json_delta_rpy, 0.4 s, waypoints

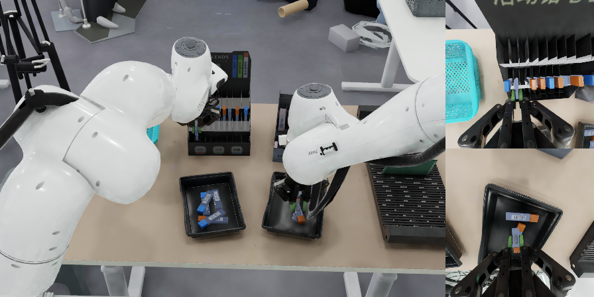R 420 -109 28, 0 0 -100, 17 -99 0, 15. L 646 154 78, 34 1 -94, 2 -100 0, 7. Camera -405 53 968, 74 2 -68, 3 -100 0

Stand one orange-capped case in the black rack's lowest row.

{"right": {"position": {"x": 1.1, "y": 0.2, "z": 6.5}, "grip": 0.00}, "left": {"position": {"x": -2.6, "y": -0.8, "z": 7.1}, "rotation": {"roll": -0.1, "pitch": -0.1, "yaw": 0.0}, "grip": 0.20}}
